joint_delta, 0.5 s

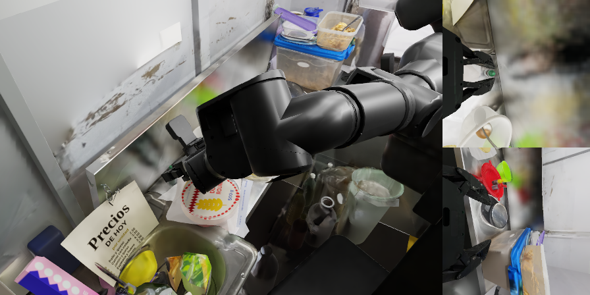R joints 46 -12 -5 -148 -13 22 4, 377 -211 116, 95 19 -25, 19 -98 -2, 95. L joints -3 108 -46 -122 107 -11 25, 427 481 49, 70 13 -71, 17 -98 0, 28. Camera -159 757 740, 57 -46 -68, -62 -78 0

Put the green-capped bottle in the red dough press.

L500500500500500500500479
